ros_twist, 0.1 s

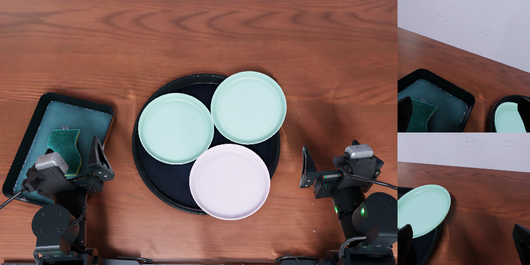R 244 -237 174, 96 10 -26, 12 -99 4, 99. L 236 277 177, 98 13 -14, 17 -95 28, 98. Camera 24 38 890, 33 -1 -94, 1 -100 2

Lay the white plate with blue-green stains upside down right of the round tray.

right_twist: {linear: {x: 0.062, y: 0.048, z: -0.041}, angular: {x: 0.94, y: 1.59, z: -0.26}}
right_gripper: {position: 0.081}
left_twist: {linear: {x: 0.000, y: 0.000, z: 0.000}, angular: {x: 0.00, y: 0.00, z: 0.00}}
left_gripper: {position: 0.098}
